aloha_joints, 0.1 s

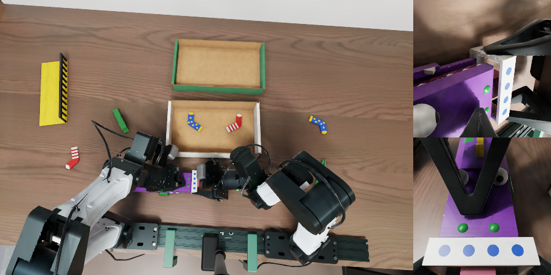R joints 43 109 20 50 -45 -28, 163 53 23, -5 89 -44, 100 4 -2, 63. L joints -18 73 22 -25 38 -25, 154 94 47, 1 -65 -76, 5 -76 65, 0. Camera 10 23 925, 31 1 -95, 6 -100 1
[-0.313, 1.267, 0.378, -0.438, 0.664, -0.433, 0.00, 0.742, 1.899, 0.350, 0.875, -0.778, -0.484, 0.69]

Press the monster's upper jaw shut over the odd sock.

[-0.273, 1.312, 0.375, -0.515, 0.570, -0.331, 0.00, 0.731, 1.899, 0.330, 0.881, -0.785, -0.487, 0.25]
